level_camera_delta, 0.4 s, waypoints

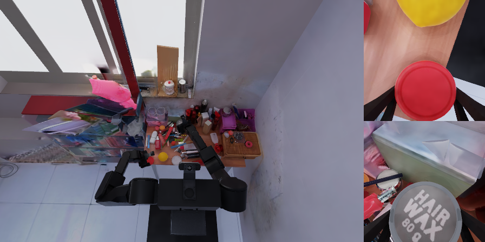R 27 1280 768, -37 64 67, 87 0 49, 77. L -224 1333 474, 39 91 12, 28 0 -96, 69. Camera 1352, 2 85 53, 100 -2 0

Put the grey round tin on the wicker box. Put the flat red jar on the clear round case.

R497494499499499500478 L500498499500500500478
